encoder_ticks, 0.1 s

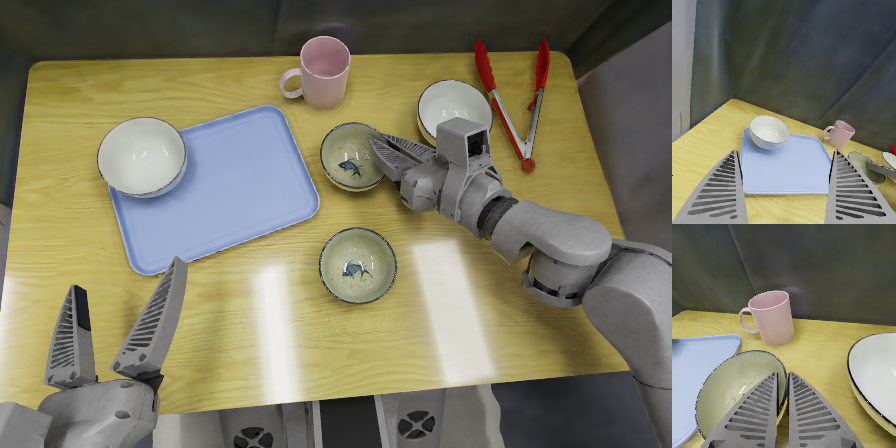R joints -72 -30 -13 -122 48 -53 -11, 580 -73 50, 71 42 -56, 39 -90 -18, 12. L joints 141 -17 -9 -168 -18 32 -11, 355 255 179, 93 -1 -37, 12 -94 32, 119. Camera 273 63 640, 28 -9 -96, -8 -99 7
1234,1707,1903,664,2598,1446,1918,12,3652,1850,1944,140,1848,2411,1924,119

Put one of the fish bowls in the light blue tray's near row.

1237,1713,1909,652,2605,1428,1909,0,3652,1850,1944,140,1848,2411,1924,119
